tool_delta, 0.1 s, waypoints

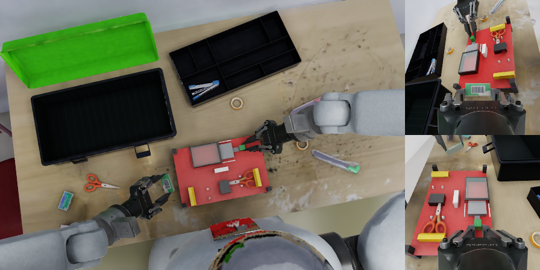R 117 1287 230, -66 74 -13, -19 0 98, 14. L -96 1242 123, 54 67 50, 29 41 -86, 51. Camera 1343, 0 98 20, 100 0 0

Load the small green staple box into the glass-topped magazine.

R489499493500500501486 L525489523496502500459
